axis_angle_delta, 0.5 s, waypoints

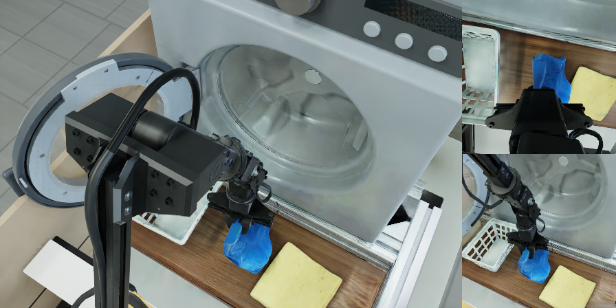R 258 2 70, 0 -1 -100, 19 -98 1, 5. Camera -6 -139 715, 47 28 -84, 51 -86 0

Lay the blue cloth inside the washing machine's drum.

position: 2.3 -0.4 8.6; rotation: -0.12 -0.41 0.91 35.7; gripper: 0.0
